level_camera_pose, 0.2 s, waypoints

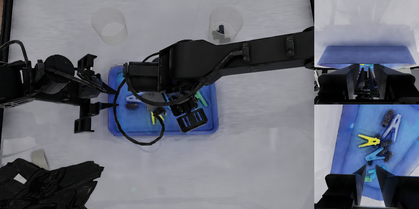R 49 667 158, -1 100 0, -40 -1 92, 22. L -107 667 157, 78 63 1, -1 0 100, 25. Camera 707, 0 98 21, 100 0 0
R512667289499600500460499592022 L473667289578563501499500600025

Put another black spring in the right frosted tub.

R512670289499600500460499592022 L473667289578563501499500600024
